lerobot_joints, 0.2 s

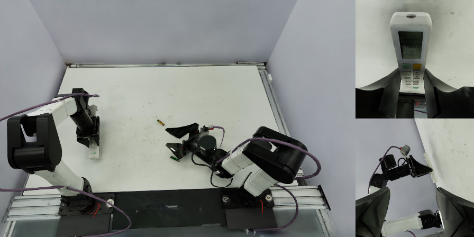R joints 49 87 11 64 4 105, 222 -13 117, 69 69 -21, -32 4 -95, 69. L joints 3 95 59 -54 1 -6, 244 319 48, 1 0 -100, 16 -99 1, 36. Camera -185 -26 867, 55 -2 -83, -4 -100 1
{"right_j1.pos": 48.9, "right_j2.pos": 87.5, "right_j3.pos": 10.9, "right_j4.pos": 64.2, "right_j5.pos": 3.9, "right_j6.pos": 105.5, "right_grip.pos": 76, "left_j1.pos": 3.1, "left_j2.pos": 94.6, "left_j3.pos": 58.9, "left_j4.pos": -54.2, "left_j5.pos": 0.8, "left_j6.pos": -5.5, "left_grip.pos": 40}

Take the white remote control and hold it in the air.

{"right_j1.pos": 48.9, "right_j2.pos": 87.5, "right_j3.pos": 10.9, "right_j4.pos": 64.2, "right_j5.pos": 3.9, "right_j6.pos": 105.5, "right_grip.pos": 75, "left_j1.pos": -0.3, "left_j2.pos": 87.4, "left_j3.pos": 59.3, "left_j4.pos": -51.6, "left_j5.pos": 4.2, "left_j6.pos": 2.1, "left_grip.pos": 0}
